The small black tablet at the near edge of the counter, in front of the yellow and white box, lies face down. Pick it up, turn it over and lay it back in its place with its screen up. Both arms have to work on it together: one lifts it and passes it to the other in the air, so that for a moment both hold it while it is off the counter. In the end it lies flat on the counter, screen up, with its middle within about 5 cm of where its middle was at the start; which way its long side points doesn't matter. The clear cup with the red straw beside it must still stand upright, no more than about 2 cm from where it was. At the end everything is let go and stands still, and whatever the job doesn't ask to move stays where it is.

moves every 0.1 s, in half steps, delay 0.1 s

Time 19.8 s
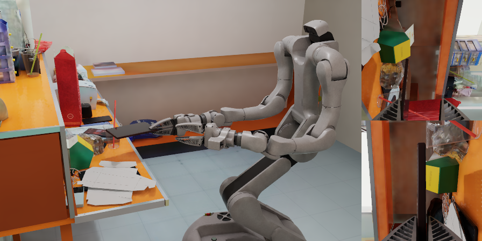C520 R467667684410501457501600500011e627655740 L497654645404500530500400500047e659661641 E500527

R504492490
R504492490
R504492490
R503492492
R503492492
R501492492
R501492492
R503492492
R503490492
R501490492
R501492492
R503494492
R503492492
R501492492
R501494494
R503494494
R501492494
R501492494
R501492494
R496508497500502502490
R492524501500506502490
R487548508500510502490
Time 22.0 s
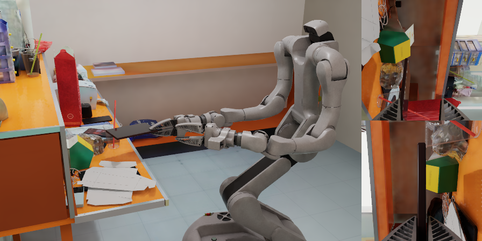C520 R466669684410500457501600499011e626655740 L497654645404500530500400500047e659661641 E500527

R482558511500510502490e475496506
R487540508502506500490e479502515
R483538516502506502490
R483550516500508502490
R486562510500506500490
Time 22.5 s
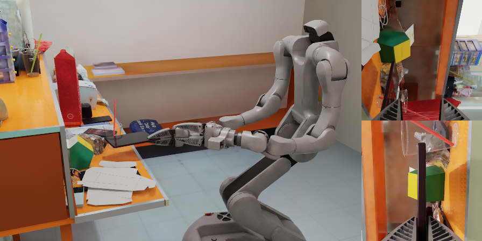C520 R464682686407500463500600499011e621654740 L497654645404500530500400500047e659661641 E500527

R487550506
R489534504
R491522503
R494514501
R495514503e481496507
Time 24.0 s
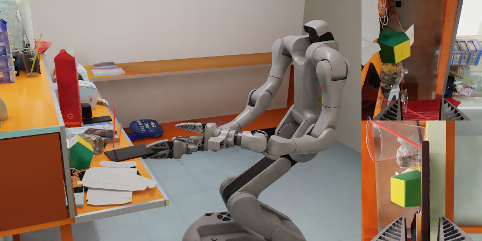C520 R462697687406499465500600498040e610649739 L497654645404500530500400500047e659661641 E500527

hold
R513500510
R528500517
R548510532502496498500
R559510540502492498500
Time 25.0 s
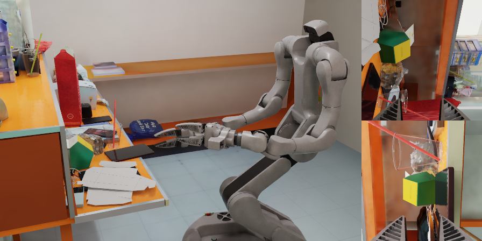C520 R471684699409499459500600499040e628660755 L497654645404500530500400500047e659661641 E500527

R504452515
R505478507
R504498503
R504510501
R504508501
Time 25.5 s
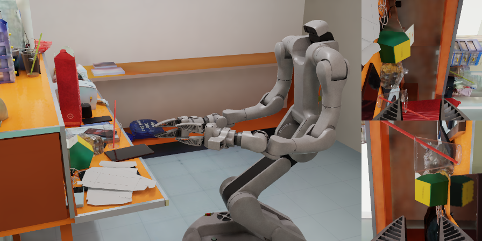C520 R471675702410499457499600499040e631661759 L497654645404500530500400500047e659661641 E500527

R504508501
R502508500
R502508500
R502508500
R502508500
R502508500
R502506500
R502506500
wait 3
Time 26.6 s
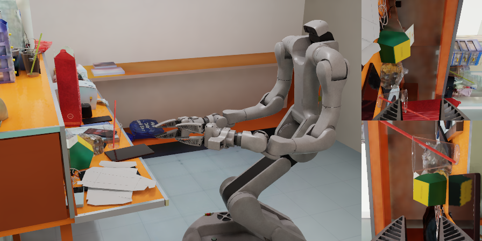C520 R471676702410499457500600499040e631661759 L497654645404500530500400500047e659661641 E500527

hold
hold
hold
hold
hold
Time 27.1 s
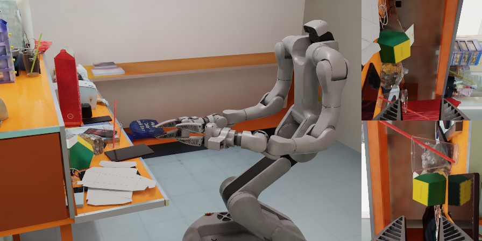C520 R472676702410500457500600500040e631661759 L497654645404500530500400500047e659661641 E500527

hold
hold
hold
hold
hold
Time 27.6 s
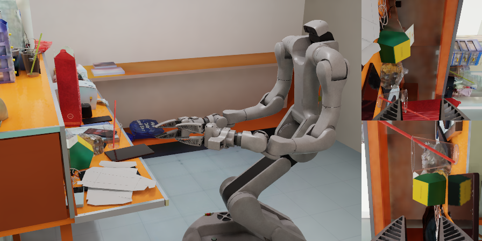C520 R472676702410500457500600500040e631661759 L497654645404500530500400500047e659661641 E500527

done
